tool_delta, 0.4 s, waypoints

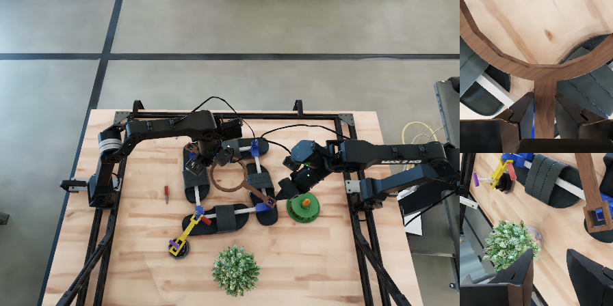R 153 841 253, -61 73 -31, 59 68 44, 25. L -70 937 415, -1 100 0, -58 -1 -81, 16. Camera 1054, 0 90 43, 100 0 0

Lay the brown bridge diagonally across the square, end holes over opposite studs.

R500500500500500500501 L499500516500500500484
